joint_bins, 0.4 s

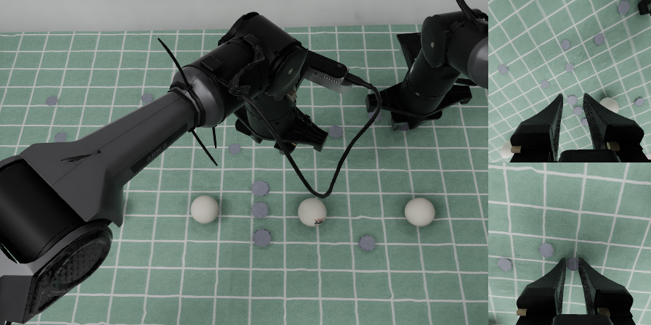R joints 10 124 -88 -1 51 4, 439 -234 14, 11 1 -99, 8 -100 0, 21. L joints -42 127 -111 2 69 -14, 364 -27 90, 15 -5 -99, -48 -88 -3, 31. Camera 10 -13 689, 47 4 -88, 0 -100 -4

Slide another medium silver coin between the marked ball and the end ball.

138 108 160 127 116 133 40 151 131 127 126 125 138 76
